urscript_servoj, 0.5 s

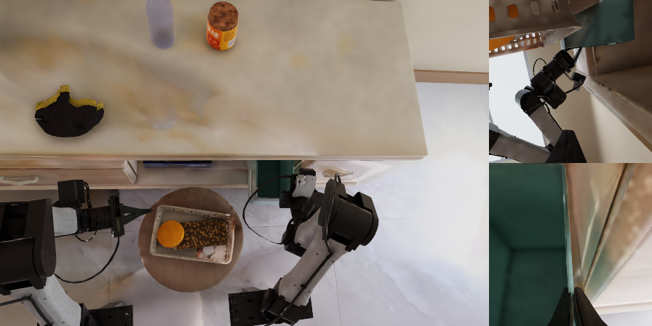R joints -29 133 21 78 -20 -14, 337 -343 186, 85 -8 -53, -9 -100 1, 3. L joints 5 121 36 3 77 -88, 263 78 250, 11 -97 -23, 98 7 16, 0. Camera 129 -26 1211, 25 -16 -96, -9 -99 14
servoj([-0.5104, 2.3218, 0.3605, 1.3669, -0.3497, -0.2433]) # right
rq_move(246) # right
servoj([0.0814, 2.1050, 0.6224, 0.0450, 1.3418, -1.5443]) # left
rq_move(255) # left

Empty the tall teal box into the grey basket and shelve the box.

servoj([-0.4994, 2.4082, 0.3905, 1.4022, -0.3545, -0.2382]) # right
rq_move(255) # right
